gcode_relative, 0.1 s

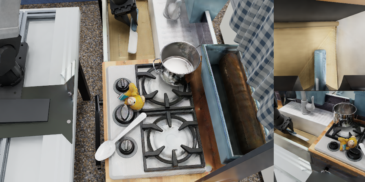R 318 240 71, 36 18 -92, 93 -7 35, 20. Camera 280 -356 745, 4 46 -89, 100 -8 1

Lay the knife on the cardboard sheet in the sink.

G91 G1 X-0.2 Y-0.7 Z-1.6 A-0.1 B0.0 C-0.1 S0.5
